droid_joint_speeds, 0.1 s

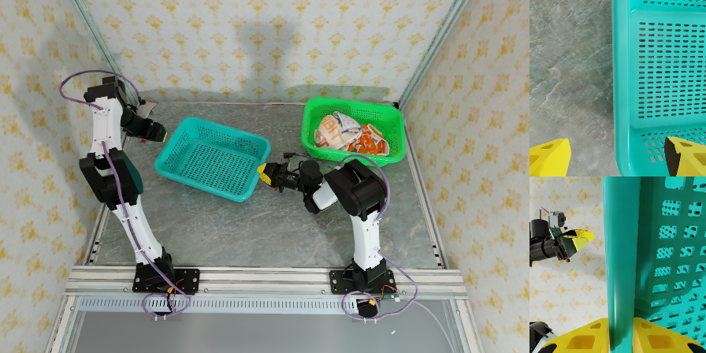R joints 29 120 41 75 -39 87, 343 15 98, 35 93 -6, -2 -6 -100, 14. L joints 20 123 123 -83 19 33, 436 377 168, 21 -28 -94, -32 -93 20, 61. Camera -168 2 956, 50 0 -87, 0 -100 0

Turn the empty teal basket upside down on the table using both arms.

[-0.07, -0.06, -0.10, 0.03, -0.09, -0.01, 1.00, 0.00, 0.00, 0.00, 0.00, 0.00, 0.00, 0.35]
